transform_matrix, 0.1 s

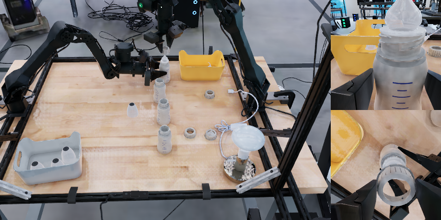R 205 -110 166, -1 -1 -100, -68 74 0, 38. L 205 -106 59, 4 -99 -10, -100 -4 0, 46. Camera -873 -73 813, 74 -3 -68, -3 -100 1
right matrix: -0.736 -0.676 -0.013 0.205 -0.676 0.737 -0.011 -0.110 0.017 0.001 -1.000 0.166; gripper: 0.038
left matrix: 0.009 -0.999 0.044 0.205 -0.103 -0.045 -0.994 -0.106 0.995 0.004 -0.103 0.059; gripper: 0.046

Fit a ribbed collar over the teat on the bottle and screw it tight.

right matrix: -0.739 -0.674 -0.010 0.207 -0.673 0.739 -0.009 -0.107 0.014 0.000 -1.000 0.142; gripper: 0.000
left matrix: 0.010 -0.999 0.041 0.205 -0.103 -0.042 -0.994 -0.106 0.995 0.005 -0.104 0.059; gripper: 0.000
